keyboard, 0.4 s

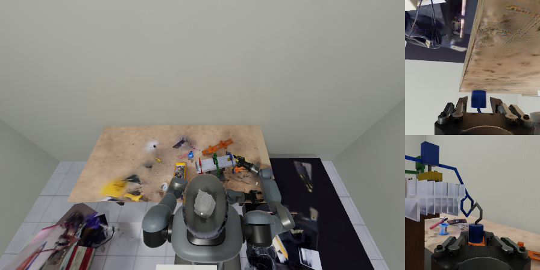R 184 1156 693, -83 0 55, 55 0 83, 26. L 415 1237 399, 93 35 12, -12 -1 99, 41. Camera 1254, -2 78 62, 100 3 0

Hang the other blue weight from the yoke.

R> x26 L> d2 x41
